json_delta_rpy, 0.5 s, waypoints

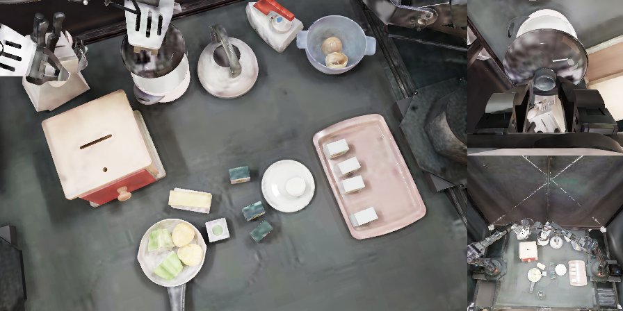R 292 33 156, 11 30 -95, -94 34 -1, 27. L 263 188 182, 13 -42 -90, 64 73 -25, 35. Camera -94 -8 709, 25 -6 -97, -30 -95 -2

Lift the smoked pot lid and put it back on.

{"right": {"position": {"x": 13.9, "y": -32.4, "z": 46.6}, "rotation": {"roll": 6.1, "pitch": -0.9, "yaw": -4.0}, "grip": 0.26}, "left": {"position": {"x": 3.7, "y": -45.9, "z": -14.3}, "rotation": {"roll": 6.6, "pitch": -5.9, "yaw": -9.4}, "grip": 0.38}}
